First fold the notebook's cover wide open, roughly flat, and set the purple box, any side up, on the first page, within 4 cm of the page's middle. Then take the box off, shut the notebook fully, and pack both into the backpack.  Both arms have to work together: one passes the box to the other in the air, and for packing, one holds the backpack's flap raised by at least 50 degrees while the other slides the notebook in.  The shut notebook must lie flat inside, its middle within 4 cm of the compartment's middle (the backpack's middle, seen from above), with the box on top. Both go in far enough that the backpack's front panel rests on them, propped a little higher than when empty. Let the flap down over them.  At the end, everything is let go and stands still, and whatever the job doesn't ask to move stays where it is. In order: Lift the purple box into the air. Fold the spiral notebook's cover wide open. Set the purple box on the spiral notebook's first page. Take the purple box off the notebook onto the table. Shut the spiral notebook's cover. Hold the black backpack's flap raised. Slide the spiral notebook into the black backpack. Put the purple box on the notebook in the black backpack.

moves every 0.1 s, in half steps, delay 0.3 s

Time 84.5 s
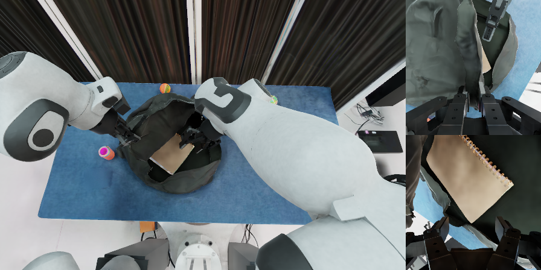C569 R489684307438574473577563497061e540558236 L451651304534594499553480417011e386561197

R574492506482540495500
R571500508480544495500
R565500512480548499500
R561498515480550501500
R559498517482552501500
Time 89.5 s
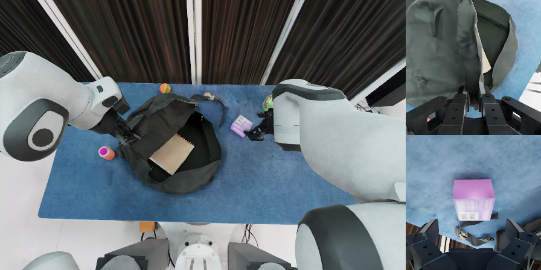C569 R548692335452579539437500422085e551557238 L451650304534594499553480417011e386561197

hold
R502522498
R504544496500502500500
R500562498
R496570502
R489564513
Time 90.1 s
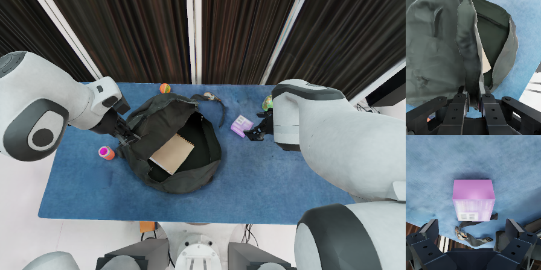C569 R547693335452579539438501422085e551558239 L451650304534594499553480417011e386561197

R481554521
R477542525
R476534527
R483520521
R491510515
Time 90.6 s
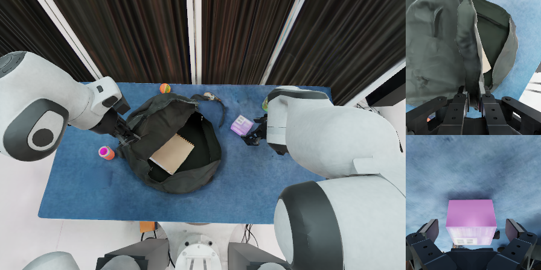C569 R546704335453580539437501422085e548563246 L451650304534594499553480417011e386561197

R496500508
R498494506
R498492504502502504460
R498492504502502504460
R498492502500500504460
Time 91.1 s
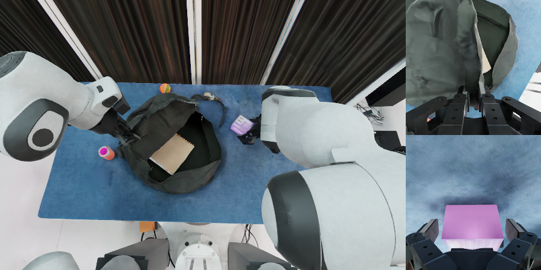C569 R544709337453580538437501422085e546567250 L451650304534594499553480417011e386561197

R498494502500500502460
R498496500500500502460
R498496498500500502460
R498498498500500500460
hold
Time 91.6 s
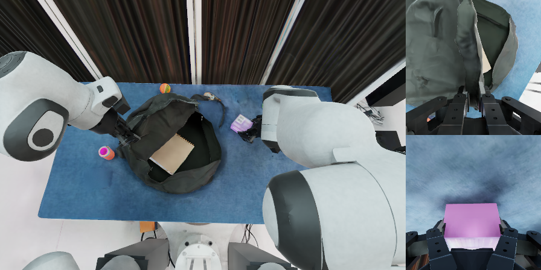C569 R544708338453579539437500423055e546567250 L451650304534594499553480417011e386561197

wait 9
R502496498
R502494498
R500460498
R498426498
R498394496
R495376490
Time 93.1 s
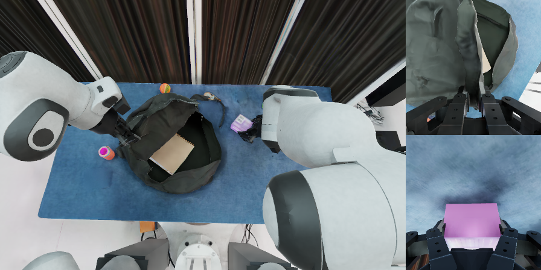C569 R544708338452579539437500423054e547566249 L451651304534594499553480417011e386561197

R491372482
R489378475
R466410458494494498490
R443440443492490496490
R441468441490490495490
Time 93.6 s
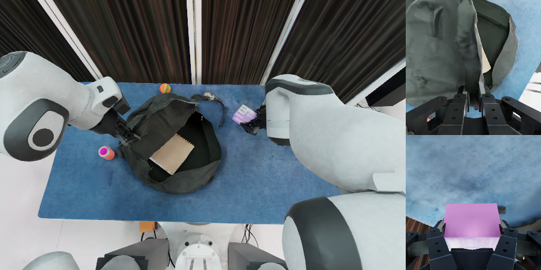C569 R544690341453578541436502423054e549559240 L451651304534594499553480417011e386561197

R430488438490488493490
R426496438490488493490
R422498438491486490490
R418498436491486490490
R418494436491486490490
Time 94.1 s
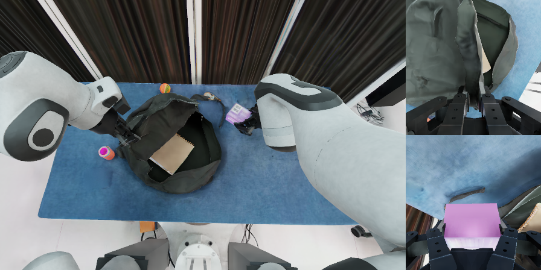C569 R534679334452579538440501420054e551552228 L451651304534594499553480417011e386561197

R418492436491486490490
R418490438493486490490
R420488438493488490490
R421488440493488490490
R419494440494488492490
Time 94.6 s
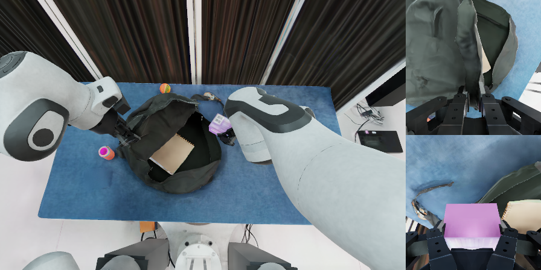C569 R518680324452582531447501415054e549550223 L451651304534594499553480417011e386561197

R419498442496488494490
R429502450498488494490
R434518462500492500490
R440528471502496504490
R449534483504498508490
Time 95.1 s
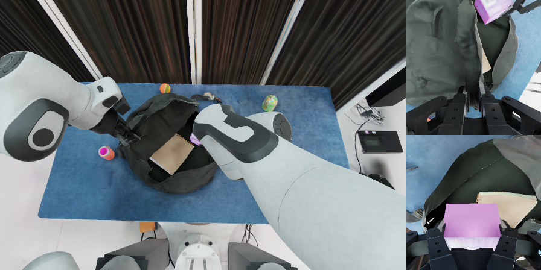C569 R502679314453584525454500411054e547549218 L451651304534594499553480417011e386561197

R467534492
R472538502502498502490
R472534508502500504490
R467532512
R467530512504498504490
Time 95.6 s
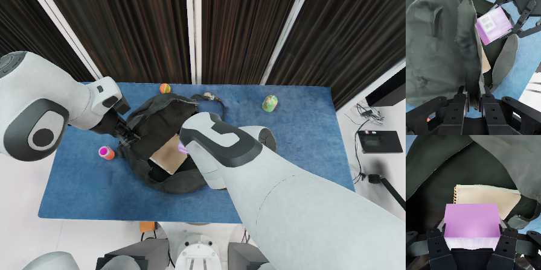C569 R493682307449582525456499410054e544550218 L451651304534594499553480417011e386561197

R467526512
R469524512502498504490
R469524512
R469522512502498506490
R471522512
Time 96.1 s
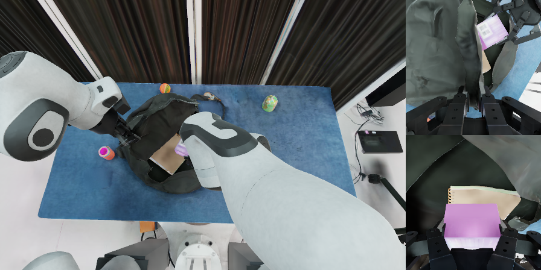C569 R490686306447580527455500411054e541551221 L451651304534594499553480417011e386561197

R477518513
R481514513
R483510513
R483508513
R483508513
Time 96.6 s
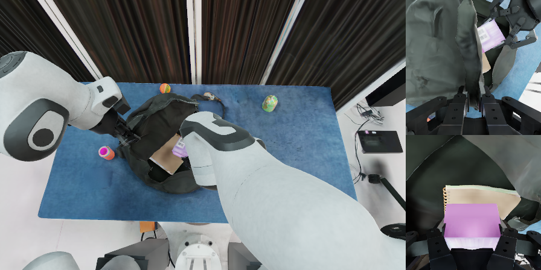C569 R488688306445579527455500411054e539552223 L451651304534594499553480417011e386561197

R487510511
R490510509
R496508504
R500502502
R504498502
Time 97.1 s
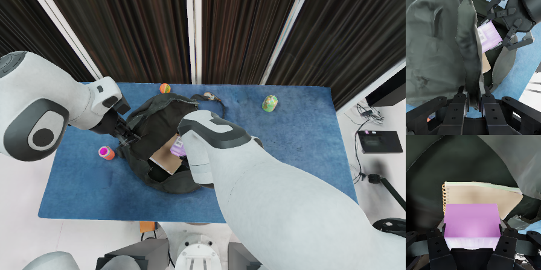C569 R486688307445579527456500410054e538553224 L451651304534594499553480417011e386561197

R504494500
R504494500
R504494500
R502494498
R500494498
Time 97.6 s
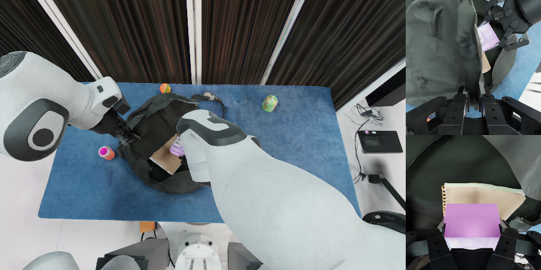C569 R485690308445579527456500410054e537554225 L451651304534594499553480417011e386561197

R500494496
R500494496
R500494496
R502494498
R502496496
R502498496
R504500496
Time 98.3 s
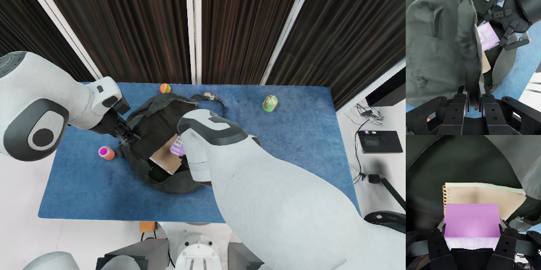C569 R485690308445579527456500410054e537554225 L451650304534594499553480417011e386561197

R504502494
R504502494
R504502496
hold
hold
hold
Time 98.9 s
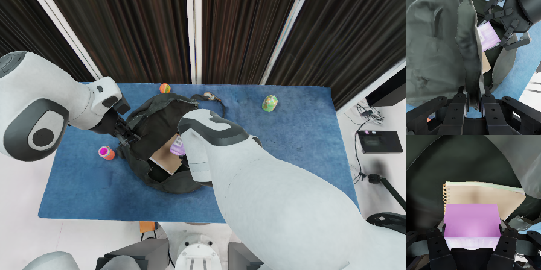C569 R485689308444579527456500410054e538553225 L451650304534594499553480417011e386561197

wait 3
R486506509
R471512516
R457518524
R448526533
R442534539
R440544541
R442550541
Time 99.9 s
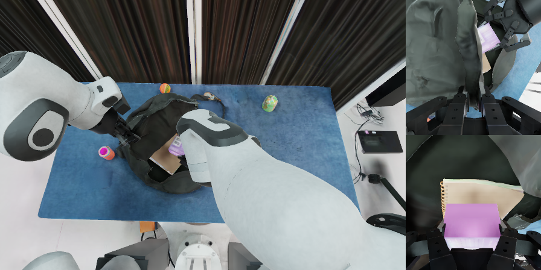C569 R483689308444578527457500410054e537554225 L451650304534594499553480417011e386561197

R446552539498504496490
R460550532498504496490
R473548526500504496490
R483542519500504496490
R487536515
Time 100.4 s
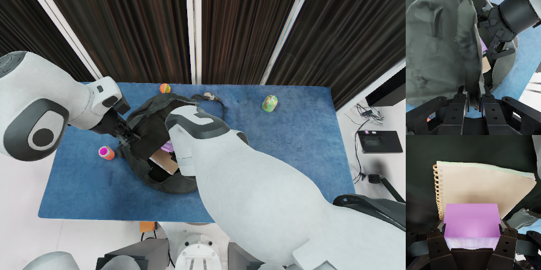C569 R475692312442577526458499409054e532557230 L451650304534594499553480417011e386561197

R489532515
R489528515
R489526515
R489526515
R489526515500502496528
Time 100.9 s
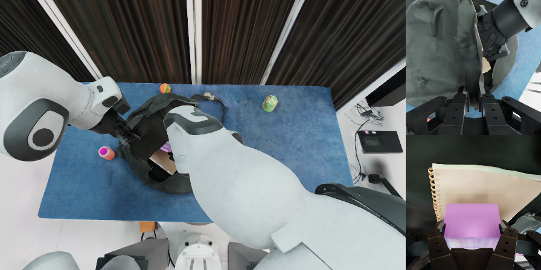C569 R474696313443578526457499410054e530560233 L451650304534594499553480417011e386561197

R487524515500502496528
R487522515502502496528
R489522513502502496521
R489524513500502496509
R493524510
